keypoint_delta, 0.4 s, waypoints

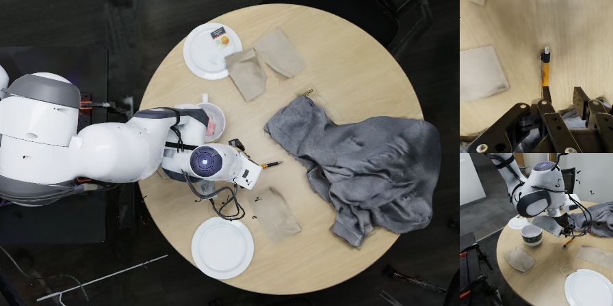R 51 1296 120, 31 95 7, -25 1 97, 34. Camera 1381, 0 99 12, 100 0 0

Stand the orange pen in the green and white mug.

R516567485506500501502499509
